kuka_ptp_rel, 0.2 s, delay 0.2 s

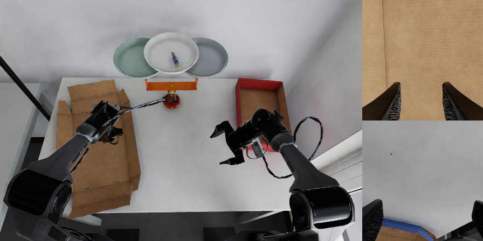R joints 6 98 -66 31 65 62, 297 -153 109, -2 49 -87, -93 -32 -16, 93. L joints -19 99 -72 23 68 -40, 327 272 97, 5 39 -92, 24 -90 -37, 44. Camera -3 1 850, 48 -3 -87, 1 -100 3

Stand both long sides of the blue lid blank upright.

R: PTP_REL {A1 0.01, A2 -0.06, A3 -0.07, A4 0.00, A5 0.14, A6 0.07}
R: GRIP(93.7)
L: PTP_REL {A1 6.76, A2 -0.40, A3 0.59, A4 -6.42, A5 0.60, A6 8.54}
L: GRIP(44.6)
